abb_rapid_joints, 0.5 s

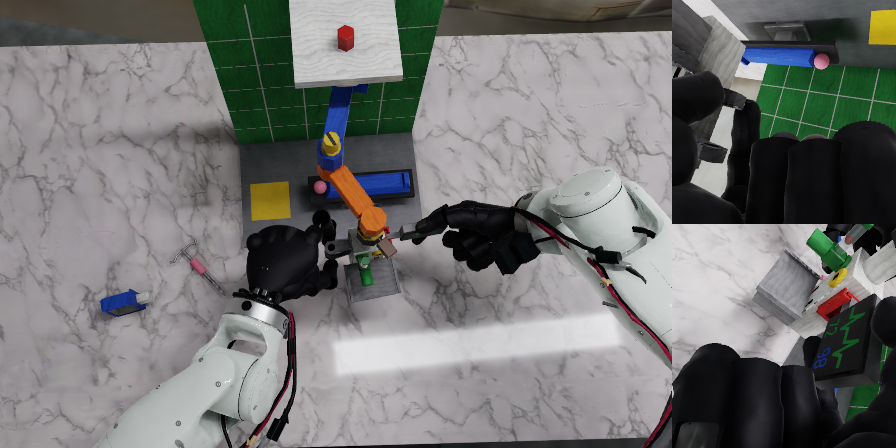R joints -43 -31 28 -90 56 48 30, 428 -147 200, -1 100 0, -6 -1 100, 41, tips -23 -128 201, -10 -177 195, -30 -137 94, -13 -136 82, 2 -128 80. L joints 85 -62 -40 -109 50 33 5, 418 -23 161, 15 -75 -65, 99 16 4, 16, tips -27 154 183, -18 167 177, -29 139 86, -18 136 76, 1 130 70. Camera 165 -24 1124, 29 0 -96, -2 -100 0
T_ROB_R: MoveAbsJ [-43.4,-31.3,27.7,-90.0,56.2,48.3,29.8], vmax, fine, tool0;
T_ROB_R: g_MoveTo 41.0;
T_ROB_R: Set_thumb [-23.2,-127.7,201.3];
T_ROB_R: Set_index [-10.1,-176.9,195.5];
T_ROB_R: Set_middle [-29.7,-137.5,94.5];
T_ROB_R: Set_ring [-13.3,-136.2,82.5];
T_ROB_R: Set_little [1.9,-128.4,80.2];
T_ROB_L: MoveAbsJ [84.7,-61.7,-40.4,-108.5,50.0,32.9,4.8], vmax, fine, tool0;
T_ROB_L: g_MoveTo 15.6;
T_ROB_L: Set_thumb [-26.7,154.0,182.8];
T_ROB_L: Set_index [-18.2,166.7,177.1];
T_ROB_L: Set_middle [-28.9,138.8,85.5];
T_ROB_L: Set_ring [-17.9,135.7,75.6];
T_ROB_L: Set_little [1.0,130.2,69.6];

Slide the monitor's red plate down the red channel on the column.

T_ROB_R: MoveAbsJ [-43.3,-31.4,27.6,-90.2,56.0,48.8,29.5], vmax, fine, tool0;
T_ROB_R: g_MoveTo 0.0;
T_ROB_R: Set_index [-10.2,-176.9,195.5];
T_ROB_L: g_MoveTo 0.0;
T_ROB_L: Set_thumb [-27.4,154.1,182.8];
T_ROB_L: Set_index [-18.3,167.0,177.3];
